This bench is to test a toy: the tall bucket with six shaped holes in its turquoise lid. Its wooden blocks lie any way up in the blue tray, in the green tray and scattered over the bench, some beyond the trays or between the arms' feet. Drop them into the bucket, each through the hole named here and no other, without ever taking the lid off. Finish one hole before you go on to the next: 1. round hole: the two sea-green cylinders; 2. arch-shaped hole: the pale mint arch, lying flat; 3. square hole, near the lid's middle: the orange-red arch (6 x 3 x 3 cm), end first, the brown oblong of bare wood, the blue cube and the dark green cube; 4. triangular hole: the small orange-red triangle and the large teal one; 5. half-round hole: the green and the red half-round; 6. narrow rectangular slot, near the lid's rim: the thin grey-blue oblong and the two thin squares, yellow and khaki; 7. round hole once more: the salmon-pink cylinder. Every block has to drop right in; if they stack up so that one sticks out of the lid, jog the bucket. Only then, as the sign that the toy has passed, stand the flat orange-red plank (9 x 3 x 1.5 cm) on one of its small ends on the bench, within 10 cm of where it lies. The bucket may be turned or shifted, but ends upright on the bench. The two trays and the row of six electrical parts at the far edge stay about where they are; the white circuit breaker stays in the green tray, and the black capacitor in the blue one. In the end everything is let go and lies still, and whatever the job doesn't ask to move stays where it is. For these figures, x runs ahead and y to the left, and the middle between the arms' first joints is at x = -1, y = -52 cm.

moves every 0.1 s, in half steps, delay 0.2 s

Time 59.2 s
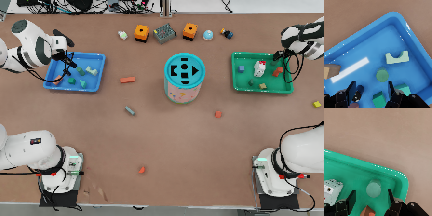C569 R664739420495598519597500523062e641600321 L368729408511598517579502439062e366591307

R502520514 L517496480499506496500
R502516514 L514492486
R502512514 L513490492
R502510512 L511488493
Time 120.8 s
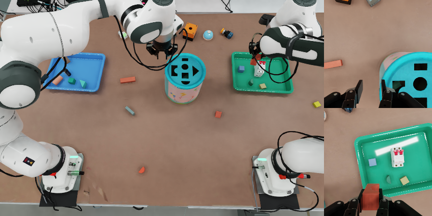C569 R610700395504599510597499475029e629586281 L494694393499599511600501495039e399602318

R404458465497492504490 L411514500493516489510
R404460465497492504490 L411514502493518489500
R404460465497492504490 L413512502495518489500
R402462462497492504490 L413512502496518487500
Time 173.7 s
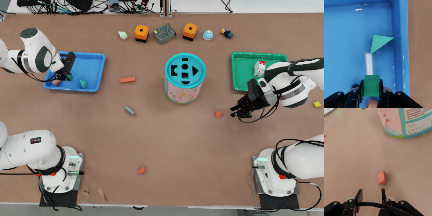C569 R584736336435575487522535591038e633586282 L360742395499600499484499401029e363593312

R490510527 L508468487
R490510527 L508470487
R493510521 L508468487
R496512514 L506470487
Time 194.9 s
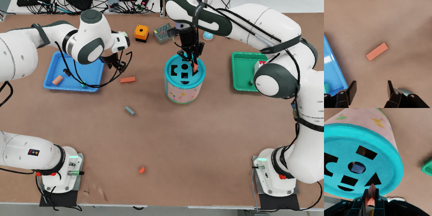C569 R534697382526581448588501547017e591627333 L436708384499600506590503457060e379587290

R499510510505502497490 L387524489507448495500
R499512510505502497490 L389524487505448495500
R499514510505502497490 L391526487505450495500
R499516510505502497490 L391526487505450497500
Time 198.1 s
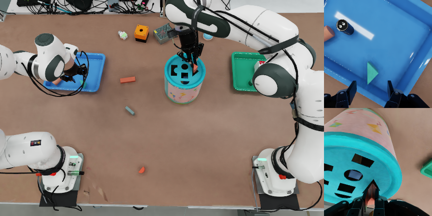C569 R534700384527582449589499545017e591628333 L381734387496600509590500544060e371588297

L500490500
L500492498
L500494498
L501496496
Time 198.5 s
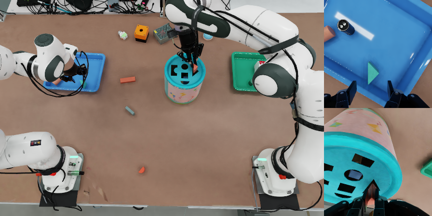C569 R534700384527582449589499546017e591628333 L380734387496599509590499544060e371588297

hold
hold
hold
hold
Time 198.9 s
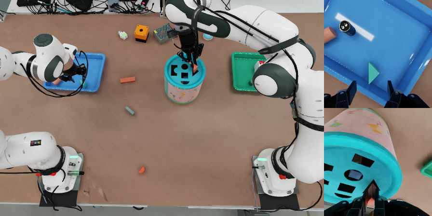C569 R534700384527582449589499546017e591628333 L380733387496599510590499544060e372587296

hold
hold
hold
hold
L504500503
L504500503
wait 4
R500502500
R500504498
R500506498
R500508498
R503508496
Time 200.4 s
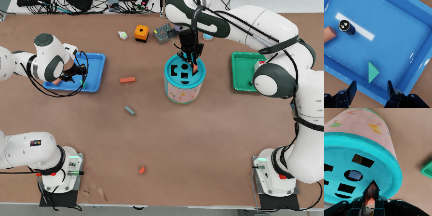C569 R534701384527582449589499545017e591628333 L380733386495599510590500544060e372587296

R503506496
R503506496
R503504496
hold
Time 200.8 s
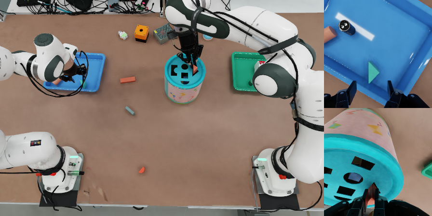C569 R534702384527582449589499545017e591628333 L380733386495599510590500544060e372587296

R502498498
R502496498
R502494498
R502496498
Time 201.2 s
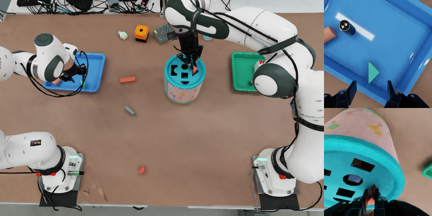C569 R534703383527581449589499546017e591628333 L380733386495599510590500544060e372587296

R502498498
R502500500
hold
hold
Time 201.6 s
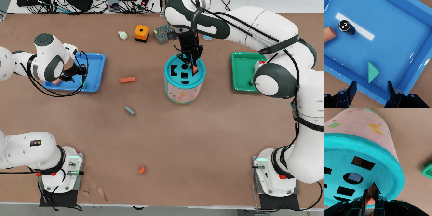C569 R534703383527582449589499546017e591628333 L380733386495599510590500544060e372587296

hold
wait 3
R500500500500500500514 L500510502
R500500500500500500509 L499516504
R500500500500500500509 L497528508
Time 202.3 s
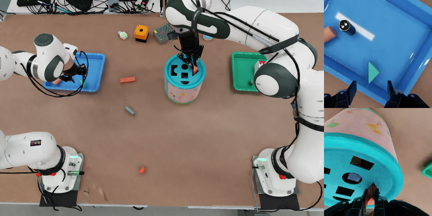C569 R535703383527582449589498545017e592627333 L380733386495599509590500544060e372588296

L496536512
L494538515
L492540517
R500490500 L488536516
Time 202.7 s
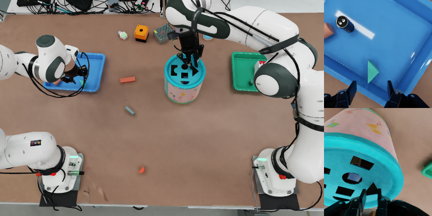C569 R535703383527582449589498545025e592627333 L381736386496600508589500545060e371588299

R500480500 L486532516
R500460500 L486528514
R500442500 L486524514
R512422500502500500500 L486520512
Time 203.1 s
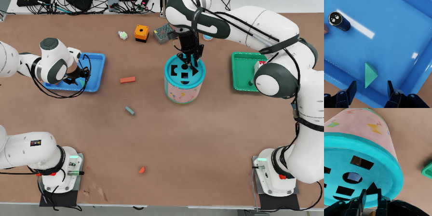C569 R535702383527582449589499545025e592627333 L381742386496600508589500545060e370590305

R524410501504502503500 L488516513
R528418502504504503500 L488514511
R553436499505508505500 L490514511
R573460496505510505500 L491514509
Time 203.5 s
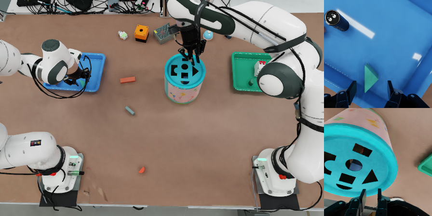C569 R536693384526583451589498545025e593623331 L381745387496600507589500545060e369591308

R592486492507512507522 L491514509
R603504488507512509522 L493514509
R603516482509512509522 L493514509
R600522475509512511509 L495512509
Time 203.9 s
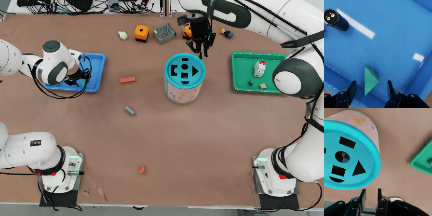C569 R545686387523586455591497540032e600614327 L380746387496600507589500545060e368592310

R594528475511512512500 L495508509
R590530474512514514500 L495504507
R586532477514514514500 L495502507506504503500
R584534479514514514500 L495500507506504503500
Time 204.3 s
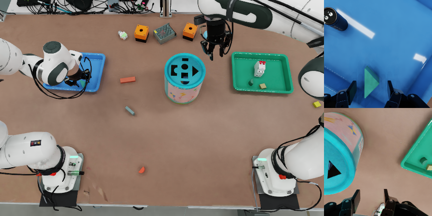C569 R561690387518590460594497534048e610602318 L380748387496600507589500545060e368593312

R579534481514514514500 L495500507504502501460
R577536482516514514500 L497500504504502501460
R575536486516514514500 L498502502502502500460
R572536488518514515500 L498502500502502500460
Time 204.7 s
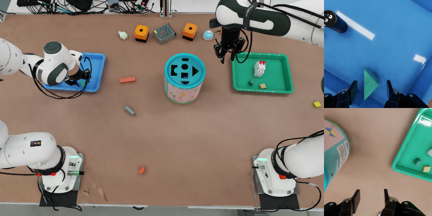C569 R575697387513593467596497527048e618595309 L380748388495599509589500545050e368593312

R572536490518514515500 L500502498500500500473
R570536491518514513500 L501502496500500500474
R570538493516514512500 L501502496500500500474
R567538495517514510500 L501502496
